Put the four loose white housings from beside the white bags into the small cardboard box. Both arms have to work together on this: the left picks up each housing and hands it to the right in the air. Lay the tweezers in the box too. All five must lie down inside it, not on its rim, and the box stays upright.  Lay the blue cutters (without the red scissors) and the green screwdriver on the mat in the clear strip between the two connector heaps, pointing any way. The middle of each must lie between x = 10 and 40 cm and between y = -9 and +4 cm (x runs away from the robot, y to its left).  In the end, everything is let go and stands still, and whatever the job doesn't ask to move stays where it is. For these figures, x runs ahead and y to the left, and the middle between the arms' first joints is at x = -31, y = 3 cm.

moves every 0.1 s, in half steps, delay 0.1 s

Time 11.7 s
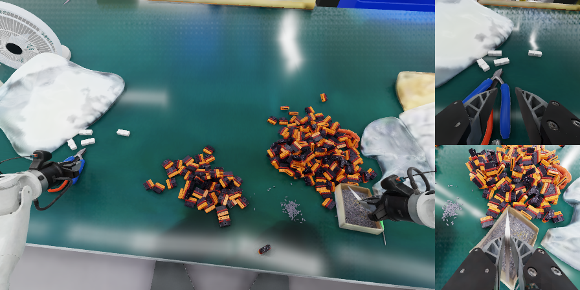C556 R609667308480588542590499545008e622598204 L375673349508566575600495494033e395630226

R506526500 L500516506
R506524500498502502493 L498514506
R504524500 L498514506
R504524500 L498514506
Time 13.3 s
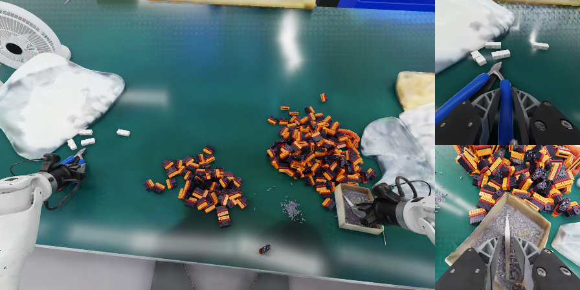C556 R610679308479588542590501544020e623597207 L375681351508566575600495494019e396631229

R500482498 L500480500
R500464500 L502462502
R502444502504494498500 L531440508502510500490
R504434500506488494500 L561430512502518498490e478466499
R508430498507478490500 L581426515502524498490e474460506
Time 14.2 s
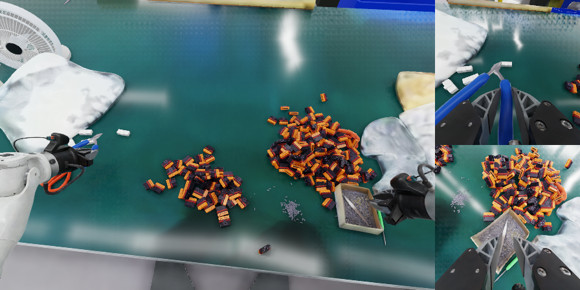C556 R612655307478588541573487567020e622598203 L399657355530566569594491469019e389620233

R512434493507470486500 L591428517500528496490
R512434495509470485500 L593426517502528496490e478432537
R512432497509468485500 L591426517500526496490e480422541
R514430497509470485500 L585430515500526500490
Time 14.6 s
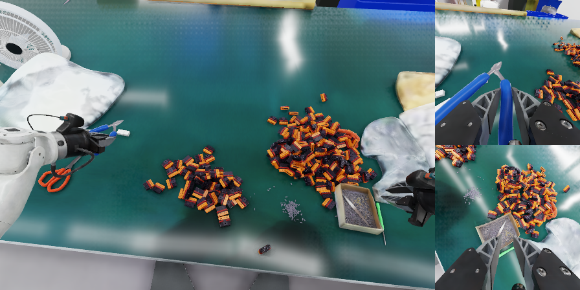C556 R614641305478589540553476581020e622597203 L419644358545565561586487451019e387612241

R512428499509470485500 L587426517500528498490
R508442500507476488500 L571436516502522498490
R508456502505482490500 L555442517504516496490
R504478502504490496500 L527470508502508498490
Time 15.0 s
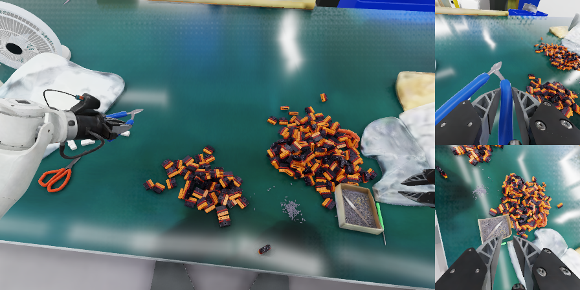C556 R615630304478589540535469588020e622596204 L433633360555565552577485438019e387607249

R502492502e500508506 L508486508e498490506
Le496490498
R502490504
R502494502
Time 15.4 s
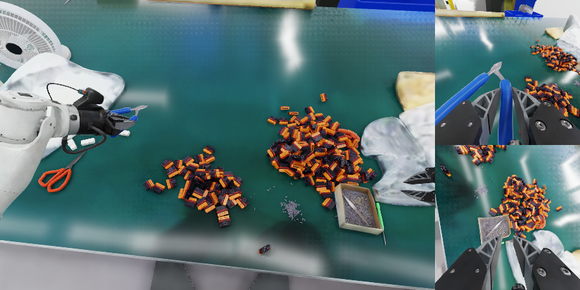C556 R615629305478589541534468589020e622597205 L434631360556565552576485437019e388607251

hold
hold
hold
hold
hold
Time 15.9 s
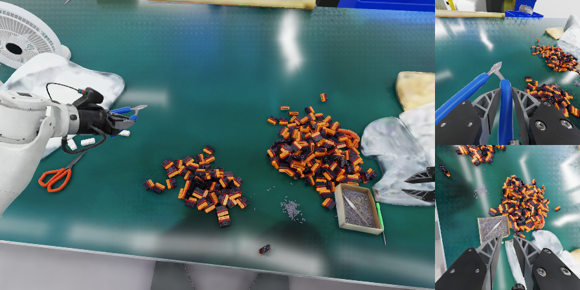C556 R615629305478589541534468588020e622597205 L434631361556565552576485437019e388607252

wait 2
L504504502e500502500
L519510509502500494490e504508506
L539522520501500488490e511518515
L562536528501502486490e518528529
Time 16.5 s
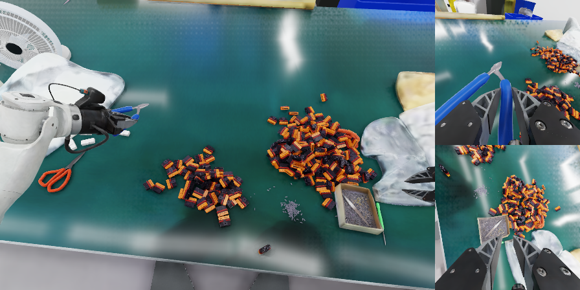C556 R615629305478589541534468588020e622597205 L438633363558562553576483437019e389609254

L584540537501502482490e526532539
L607542544501502478490e535536548
L625546547499500478490e541536556
L645548546497500478490e552532563
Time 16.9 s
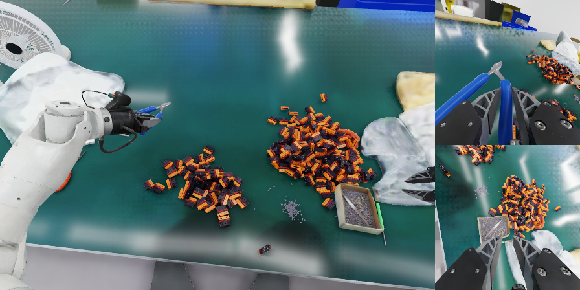C556 R615629305478589541534468588020e622597205 L458641372566552554573472438019e396615262

L661546543497500478490e560528569
L672546536495498480490e568522572
L680548526491496486490e574512574
L681548515490496493490e583502575
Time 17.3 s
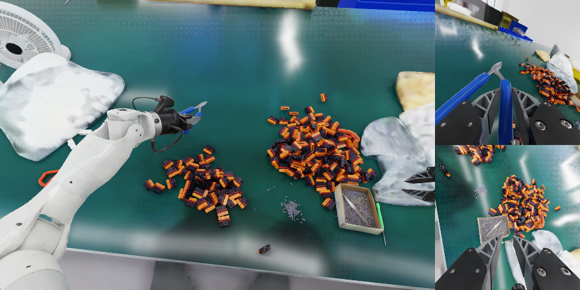C556 R615629305478589541534468588020e622597205 L491651380571544555571460442019e409619276

L675548506490496499490e586492573
L660550497490494507490e590482567
L640552490493490512490e590474561
L619550485495490518490e589468553
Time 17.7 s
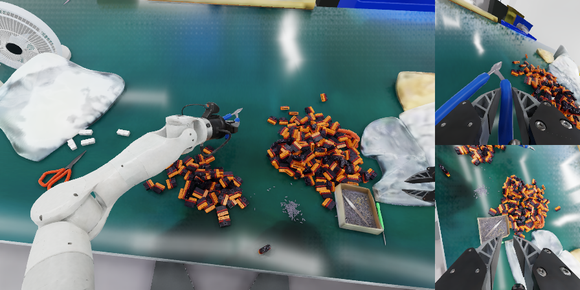C556 R615629305478589541534468588020e622597205 L523661381566550557575457450019e426617289

L593550485495490522490e587462545
L569540488499488524490e582458537
L546534493504486526490e576458528
L528526496506486526490e567462522
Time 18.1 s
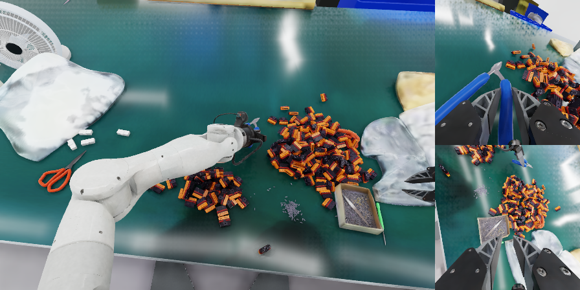C556 R615629305478589541534468588020e622597205 L538671379550561562586469460019e442610297

L514516499505488524490e557466515
L506508502505490520490e547470509
L502504504507492514490e534478506
L500500502505496510490e520488503
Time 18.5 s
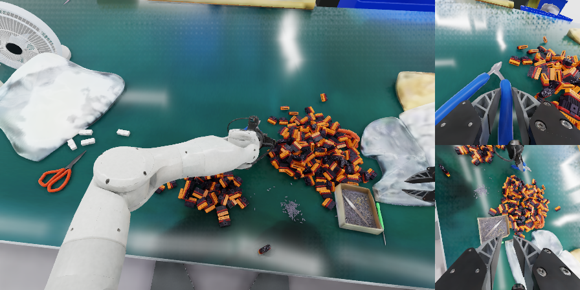C556 R615629305478589541534468588020e622597205 L539674379536564568593483467019e452604300

Le508494502
hold
hold
hold
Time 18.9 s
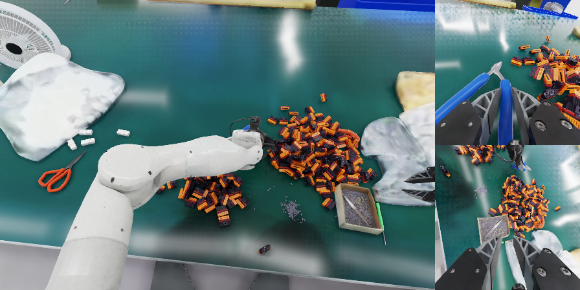C556 R615629305478589541534468588020e622597205 L539673379534565568593485467019e453603300

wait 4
R502502504500500498500e500500502
R507506512502500494500e500498506
R512508527505498488500e503496510
R516514541509494481500e503492518
R519514553513492477500e505490522
